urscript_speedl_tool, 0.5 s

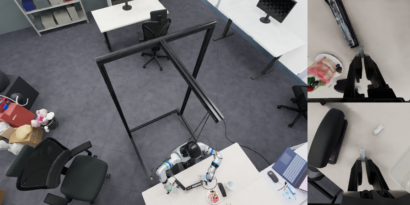R 191 1770 18, 42 89 -16, -39 1 -92, 9. L 500 1739 103, -13 99 -11, 5 12 99, 9. Camera 1800, 0 87 49, 100 0 0

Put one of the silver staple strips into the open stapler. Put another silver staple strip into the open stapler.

speedl(in_tool([0.004, 0.002, -0.006, 0.00, 0.06, -0.01]), a=5) # right
rq_move(255) # right
speedl(in_tool([0.060, -0.030, 0.031, 0.17, -0.27, -0.45]), a=5) # left
rq_move(255) # left
